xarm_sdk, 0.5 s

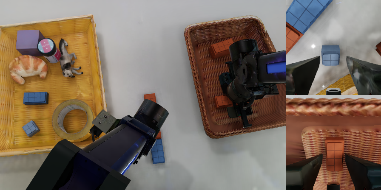R 338 -295 26, -1 0 -100, 100 -9 -1, 41. L 295 0 27, 13 13 -98, -62 78 3, 46. Camera 210 -22 802, 25 -6 -97, -24 -97 0
right.set_servo_cartesian([337.9, -295.2, 26.5, -179.4, 0.1, 85.1])
right.set_gripper_position(417)
left.set_servo_cartesian([294.6, 0.1, 27.4, 178.5, 10.6, -141.8])
left.set_gripper_position(470)

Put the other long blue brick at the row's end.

right.set_servo_cartesian([339.5, -295.4, 26.5, -179.5, 0.1, 84.9])
right.set_gripper_position(0)
left.set_servo_cartesian([305.9, 11.0, 98.3, 178.3, 11.4, -139.2])
left.set_gripper_position(477)
